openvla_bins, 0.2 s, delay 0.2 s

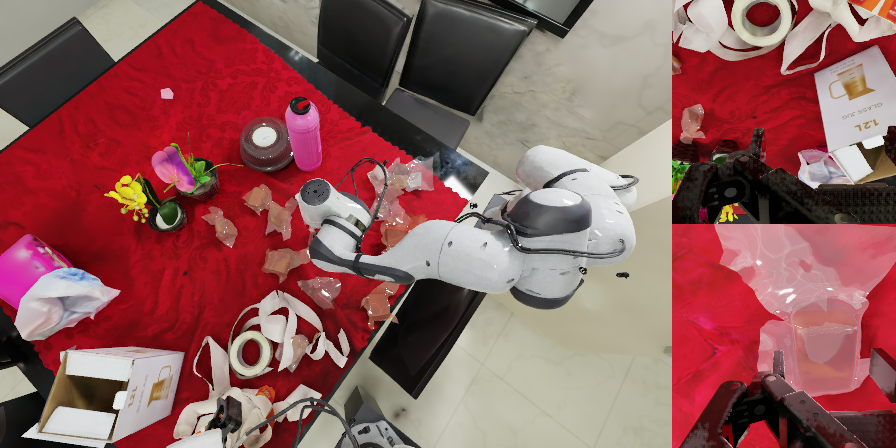R -45 37 1014, 0 32 95, -28 91 -31, 66. L -231 353 550, -37 4 93, -58 77 -26, 87. Camera 1022, 0 -32 -95

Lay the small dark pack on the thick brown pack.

128 129 133 128 128 128 191 128 128 128 128 128 128 254
